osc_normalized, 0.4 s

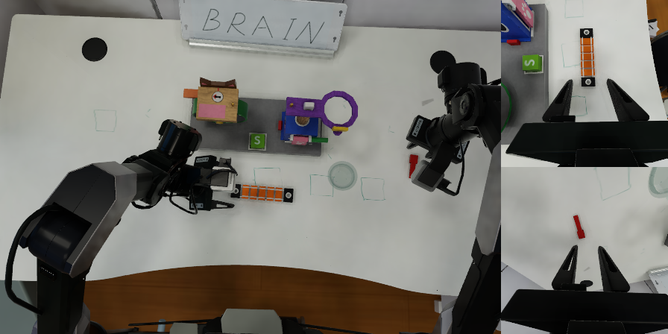R 392 -326 76, -6 6 -100, 42 91 3, 40. L 303 61 41, -5 -70 -71, -100 6 1, 65. Camera 195 14 951, 17 1 -99, 3 -100 0

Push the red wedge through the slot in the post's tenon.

[-0.009, -0.024, -0.089, -0.018, 0.006, 0.088, 0.18, 0.000, 0.000, 0.000, 0.000, 0.000, 0.000, -0.33]
